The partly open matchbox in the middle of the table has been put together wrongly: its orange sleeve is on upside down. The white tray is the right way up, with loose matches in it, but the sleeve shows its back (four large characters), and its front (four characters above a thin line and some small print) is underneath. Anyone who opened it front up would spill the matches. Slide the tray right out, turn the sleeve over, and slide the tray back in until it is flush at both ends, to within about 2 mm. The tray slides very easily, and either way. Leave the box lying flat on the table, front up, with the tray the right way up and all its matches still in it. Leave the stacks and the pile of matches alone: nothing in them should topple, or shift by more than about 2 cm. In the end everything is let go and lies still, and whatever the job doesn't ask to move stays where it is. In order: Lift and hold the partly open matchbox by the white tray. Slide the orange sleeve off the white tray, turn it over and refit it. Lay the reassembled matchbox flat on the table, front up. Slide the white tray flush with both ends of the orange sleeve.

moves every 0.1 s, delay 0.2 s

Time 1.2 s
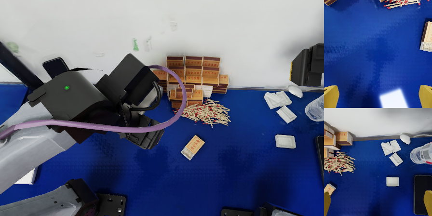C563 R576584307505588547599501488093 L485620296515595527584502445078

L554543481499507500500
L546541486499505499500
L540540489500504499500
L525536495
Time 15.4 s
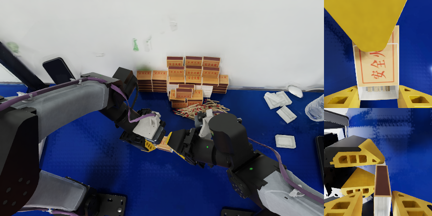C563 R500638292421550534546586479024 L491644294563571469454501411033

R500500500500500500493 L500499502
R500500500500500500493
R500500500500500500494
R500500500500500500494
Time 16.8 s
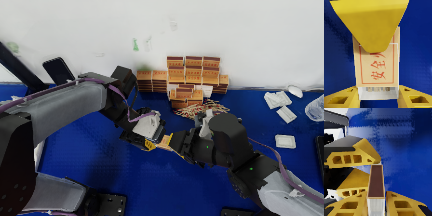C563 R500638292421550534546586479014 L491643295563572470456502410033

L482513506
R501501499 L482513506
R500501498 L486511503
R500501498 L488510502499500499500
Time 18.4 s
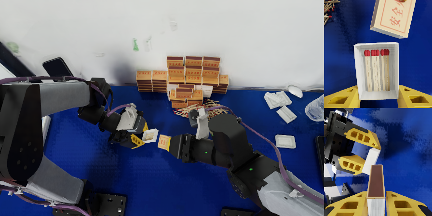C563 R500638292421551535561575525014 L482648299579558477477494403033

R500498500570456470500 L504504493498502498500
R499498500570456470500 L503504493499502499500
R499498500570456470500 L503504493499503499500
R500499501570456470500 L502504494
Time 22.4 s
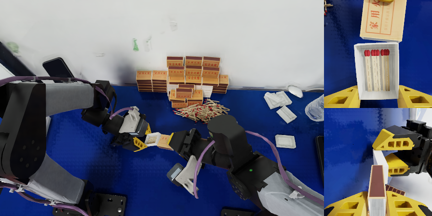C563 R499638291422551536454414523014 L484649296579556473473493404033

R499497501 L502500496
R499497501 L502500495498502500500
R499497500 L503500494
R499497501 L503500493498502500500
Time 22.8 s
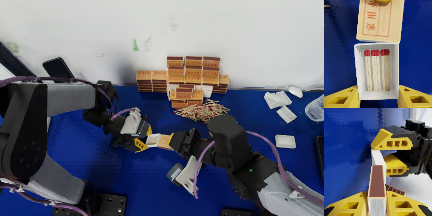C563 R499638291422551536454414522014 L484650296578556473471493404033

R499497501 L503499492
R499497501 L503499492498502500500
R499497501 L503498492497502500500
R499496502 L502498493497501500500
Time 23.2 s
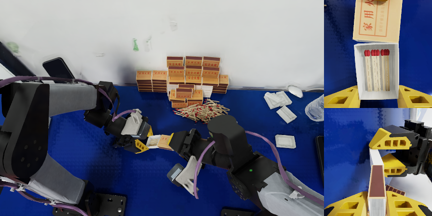C563 R499638290422552535453414522014 L485650295578556472470493405033

R499496502 L502498493497501500500
R498496501 L502498493497501500500
R498496501 L502497493497501500500
R498496501 L503497494498502501500
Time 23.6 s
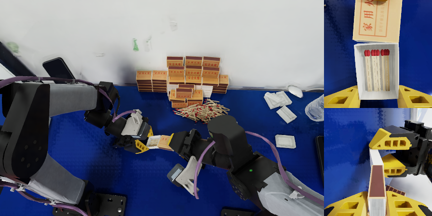C563 R499638290422552535453414522014 L485651295577556471470493405033

R499496502 L503496494499502502500
R499496502 L503495496500503503500
R499496503 L502494498501502504500
R499495504 L501493500502502505500
R499494505503501501500 L500493502504502506500
R499494505503501501500 L499493503505502507500
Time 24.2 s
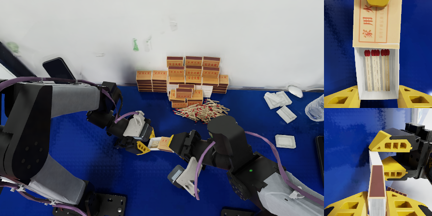C563 R499639289422552533453415523014 L486651294576557469467493406032

R499494506504501501500 L499492505505502507500
R499494506504501501500 L500492506506503507500
R499493506504501501500 L500491507506504507500
R499493506504501501500 L500490507506504508500
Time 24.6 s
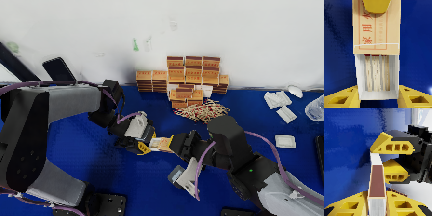C563 R499639289422553533453415523014 L487650294574560470466495406032

R498493506504501502500 L500490507506504508500
R498493505504501502500 L500489507506503508500
R498493505503500502500 L499490507506502508500
R498493505503500502500 L498491507504501507500
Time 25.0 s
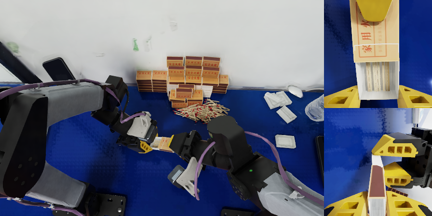C563 R500639289422553534452415523014 L488649294570564469461498408032

R498493504503500502500 L497493507503500506500
R497493504503500502500 L496493506503500505500
R498493504503500502500 L496494506503499504500
R498493504503500502500 L496494507503499504500
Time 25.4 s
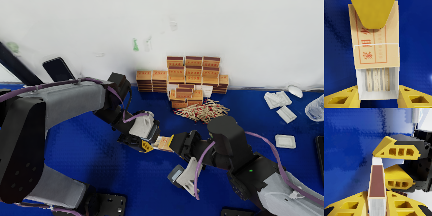C563 R500639290422553534452415523014 L489648295568566469459499409032

R498493504503500502500 L496494506503499504500
R498493504503500502500 L496494506503499504500
R498493504503500502500 L496494506503499504500
R498493504503500502500 L496494506503499504500
R498493504503500502500 L496494506503499504500
R498494504 L496495506502500504500
R498496502 L497497504501500503500
R499498501 L498499503
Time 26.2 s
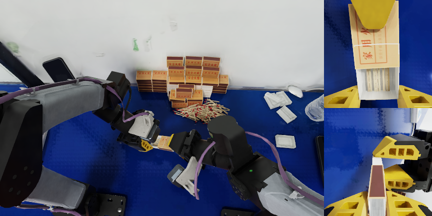C563 R499638290422551535453414522014 L489647295567568470459500409032

L499500502
L499501502
L499501502
L499501502
L499501502
L499501502
L499501502
L499501502
L499501502
L499501502
L500500501
L501500501
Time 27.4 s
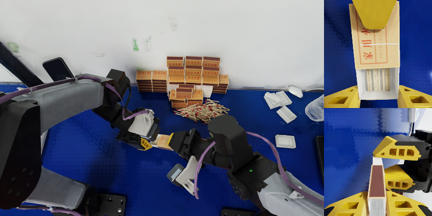C563 R499638291421550535454414521014 L488646296566569470459499409032

L503498499501499501500
L506496498
L507495497
L508495497501499500500
L507497498
L506498499
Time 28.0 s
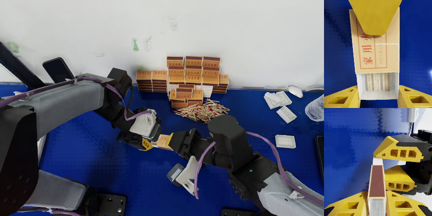C563 R499638291421550535454414520014 L489645295564571471460498408032

R500500501500500499540 L505499499
R501500501500500499540 L504499499
R501501500499500499527 L504499500501501497500
R501502499499500499505 L503499501501500497500
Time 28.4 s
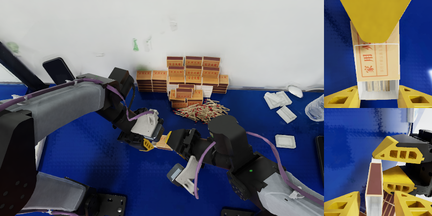C563 R499637291421549536455413519052 L490645294563572471461497408032

R501502499 L503499501502500497500
R501502499 L503499501502500497500
R502503499 L503499501502500497500
R502504498498500498500 L503499501502500497500
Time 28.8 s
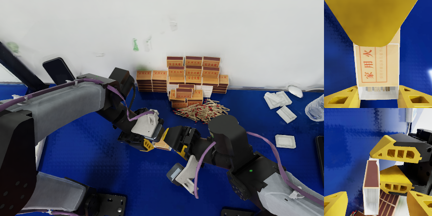C563 R499637291420549536455413519057 L490645294563572471461497408032

R503503498498500498500 L502500501502500497500
R505502497498500498500 L501501501501500497500
R509499495498500498500 L499503502
R513499493497500498500 L496504502
R516501491495501497500 L495507502501501500500
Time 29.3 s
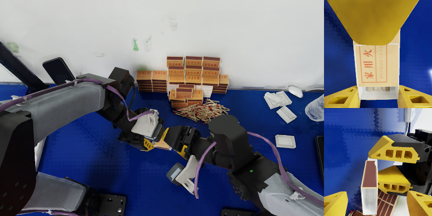C563 R499635291420548537456412517057 L490644295563572471461498408032

R517504488493500496500 L494509503502501502500
R519503487489504497500 L494514502505502508500
R521501487486508497500 L494517502507502514500
R522496488482514499500 L494520503510502520500
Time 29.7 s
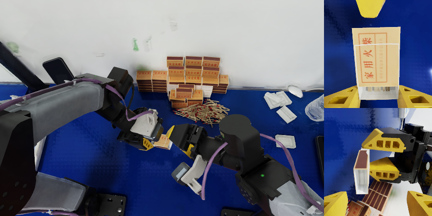C563 R502631291420545540458411516057 L489645295562573472461499408032

R524494490478520500500 L495520503512502524500
R528495492475525501500 L493521505513500525500
R531497493472528500500 L492521507513499526500
R532499494471530500500 L491520508511498522500
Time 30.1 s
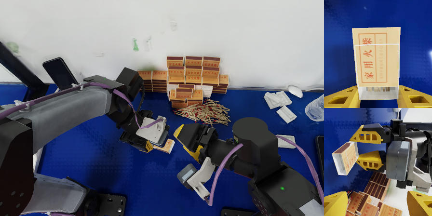C563 R507624289423544546463410524057 L489649295546585477456499410032

R533499494471530500500 L491519509510497518500
R534500493472531500500 L492517509507497512500
R534501492472531501500 L494516507505497507500
R534499492473531501500 L495515504502498505500
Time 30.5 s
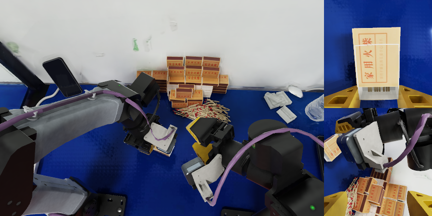C563 R513616288431547555477414545057 L488653296528595486455500411032

R533498492474530501500 L496514502501499503500
R528502492477525500500 L498512501
R524506492480520499500 L498511500
R519513492484514497500 L498511500499500502520
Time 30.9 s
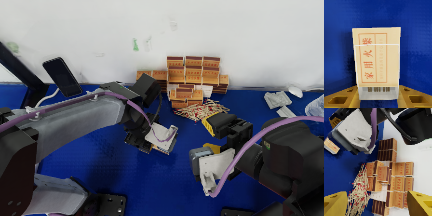C563 R520609288443554562495422563057 L487654297525596489457501410032

R515515493487510497500 L498511499499500502520
R512514495490508496500 L498511499499500502513
R510512496491506497500 L498510499
R509510496492506497500 L498510499
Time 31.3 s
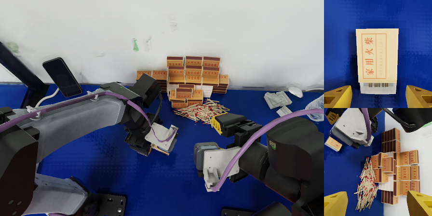C563 R523609287448558562503428570057 L487654297525596490457501410051

R508510496493505497500 L498510499
R509509497493505497500 L498505500
R508509497494504497500 L498501499
R508509496494504497500 L498491499500497502513
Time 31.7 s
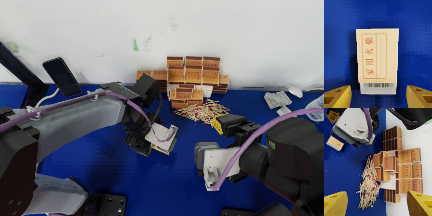C563 R523609287449559562504429571057 L487654297525596490457501410052

R508509497494504496500 L499483499499493502513
R508509497494504496500 L501480498499480501513
R508509497494504496500 L505479500500467501507
R508509496494504496500 L507485500500455501509
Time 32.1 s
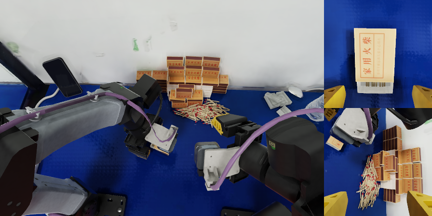C563 R523610287449559562504429571057 L487653296525596490463500407068

R508509496494504497500 L506492498499446501506
R506508497494503497500 L505498499499440501508
R505506497495503498500 L505500501500437500506
R505506497495503498500 L507498507502435500508
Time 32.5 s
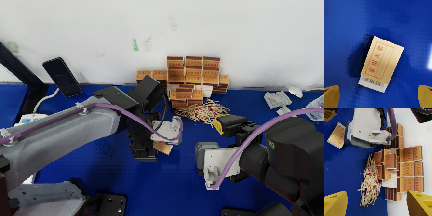C563 R524610287450561562504430572057 L489649293524597500506498400078

R505505497496503498500 L508497509503434499506
R505505497496503498500 L507497510504435499508
R505505497496502498500 L507496510505436499505
R505505497496502498500 L505496511505447498505
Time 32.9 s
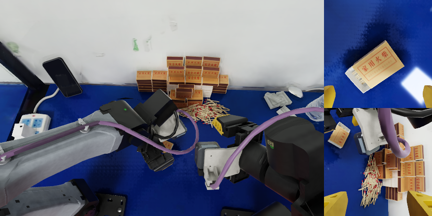C563 R524610287451561562504431572057 L492649291517598511560499420089

R504505497496502498500 L505495513505457498500
R505505497496502498500 L504495514505471498500
R505505497496502498500 L504494513505483499500
R505505497496502498500 L504495512505491500500
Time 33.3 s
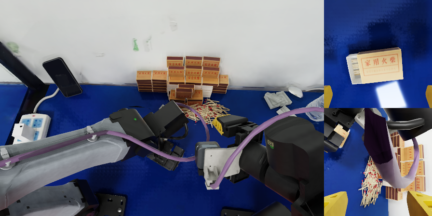C563 R524611287451561562504431572057 L493649291511598518586500449093

R505505497496502498500 L504495511505495500500
R505505497496502498500 L505495511505497500500
R504504498497502498500 L505495510504498500500
R503504499498502499500 L505495510504499500500
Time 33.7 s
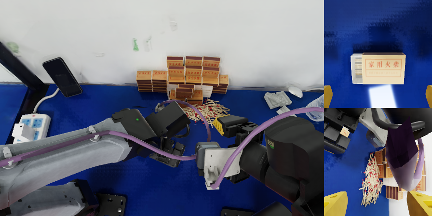C563 R525611287451562561504431573057 L493649292509598520591500458093

R502503500 L505495510504499500500
R501502500 L505495510504499500500
L505495510504499500500
L505494510504499500500
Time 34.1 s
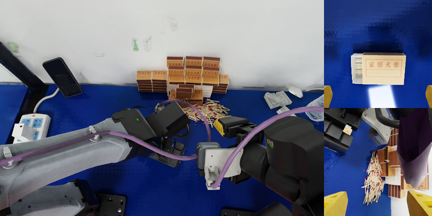C563 R525611286452563561504433574057 L493649292509597520591500459093

L505495510504499500500
L505495511504499500500
L504495510504499500500
L505495510504500500500
L505495510504499500500
L505495510504500500500
L504495510504499500500
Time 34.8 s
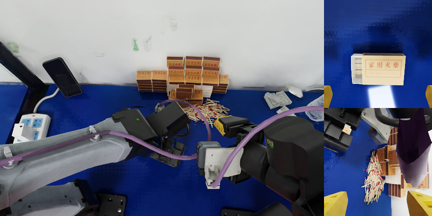C563 R525611286453563561505433574057 L493649292509597520591500459093

L504497510504500500500
L504499511504500500500
L504505511504501500500
L503509511504502500500
L504509510504502500500
L503511509504503500500
L501512508504503500500
L501513508504503500500
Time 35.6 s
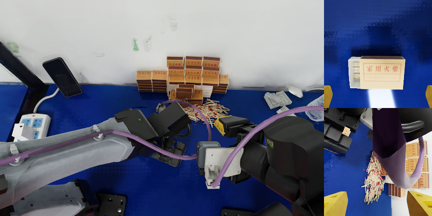C563 R525611286453563561505433574057 L493650292510597520591500459093

L501510508504503500500
L502510509504502500500
L502510508503502500500
L501511508503502501500
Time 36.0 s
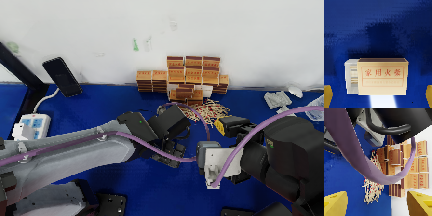C563 R525611286453563561505433574057 L493653292510597521591500458093

L500509507503502501500
L500507507503501500500
L500505507503501500500
L500504507503501500500
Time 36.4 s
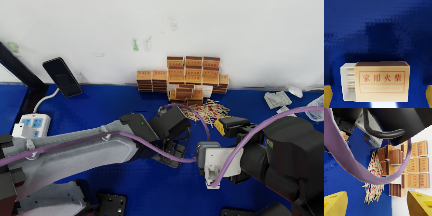C563 R525612286453564561505433574057 L494655292510597521590500457093

L500504507503501501500
L500504507503501501500
L500504507503501501500
L500503507503501501500
L500503507503501501500
L500503507503501500500
L500503507503501500500
L500503507503501501500
L500503507503501501500
L500503507503501501500
L500503507503501501500
L500503507503501501500
L499502507503501500500
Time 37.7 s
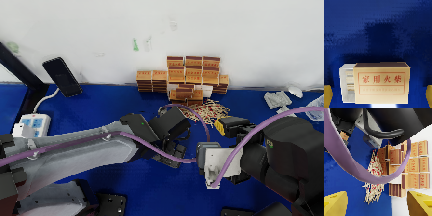C563 R525612286453564561505433574057 L494655293510597521590500457093

L499501506
L499501504
L499501502
L498501502
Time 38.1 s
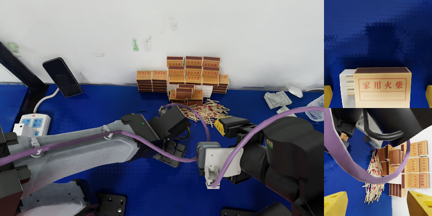C563 R525612286453564561505433574057 L494656294511597522590500456093

L498501501
L498501501
L498500502501500501494
L498500501501500501494
L498500501501500501488
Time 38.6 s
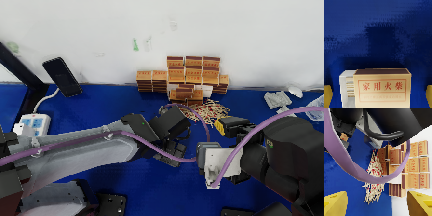C563 R525612286453564561505433574057 L494656294511597523590500456091

L498501501501500501488
L498501501500500501488
L498501501500500501488
L499501501500500501488
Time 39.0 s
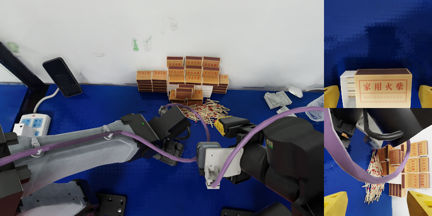C563 R525612286453564561505433574057 L494656294510597523590501456076

L499500501500500500488
L499500501501500500488
L499500501501500500488
L499500501501500500488
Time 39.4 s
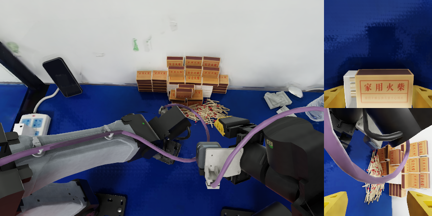C563 R525612286453564561505433574057 L494656294510597523590501456058

L499500501500500500488
L499500501500500500488
L499500501500500500494
L499500501500500500494
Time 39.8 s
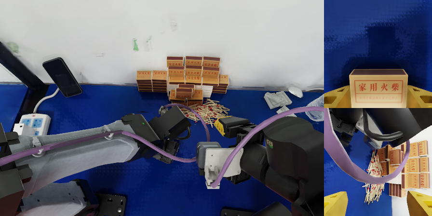C563 R525612286453564561505433574057 L494656294510597523590501456048

L499500501500500500494
L499500500500500500504
hold
hold
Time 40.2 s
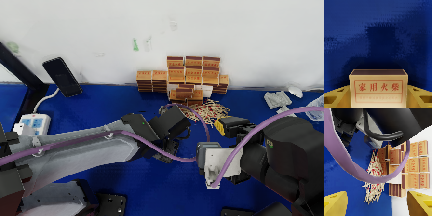C563 R525612286453564561505433574057 L494656294510597523590501456048

L499500500500500500525
L499500500500499500525
L499500500500499500515
hold
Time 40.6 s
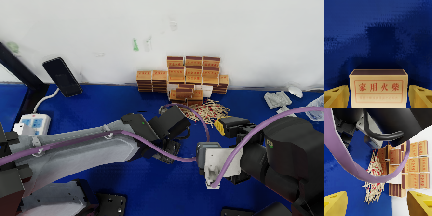C563 R525612286453564561505433574057 L494656294510597523590501456065

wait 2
L500497500
L500494500
L500486499
L500477499
L501465500
L503454501
L501451499
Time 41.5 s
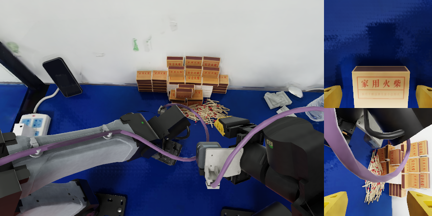C563 R525612286453564561505433574057 L493655294509597522590502456072

L497453496
L495464494
L494471494
L495481494
